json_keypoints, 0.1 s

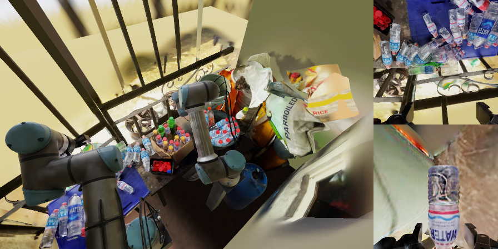R 658 -507 43, 0 -59 -81, -3 81 -59, 62. L 376 344 552, 49 2 -87, -3 100 0, 87. Camera -161 165 1129, 51 -37 -78, -59 -81 0
{"right": {"points": [658.0, -436.5, 140.1, 659.1, -540.4, 67.4, 656.9, -474.4, 19.1]}, "left": {"points": [317.2, 342.2, 656.6, 374.7, 397.9, 552.4, 377.9, 290.8, 552.0]}}

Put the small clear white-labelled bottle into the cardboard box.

{"right": {"points": [659.1, -441.4, 134.9, 660.0, -545.8, 62.9, 657.5, -479.6, 13.9]}}
